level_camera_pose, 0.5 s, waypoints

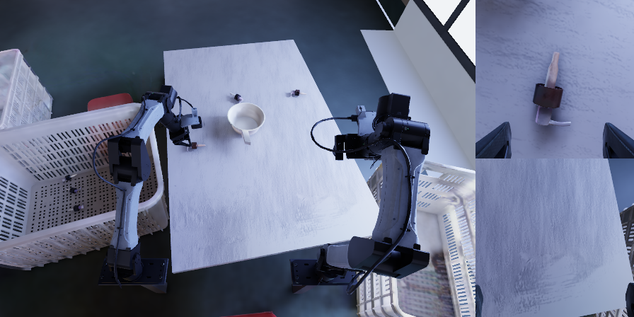R 344 612 435, 0 89 46, 100 -1 1, 98. L -188 846 657, 39 92 8, 24 -1 -97, 65. Camera 1344, 2 83 55, 100 -2 0
R586653359500589546600499501098 L453711414539592508524499403065

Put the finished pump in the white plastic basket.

L457725418539592508502508400066
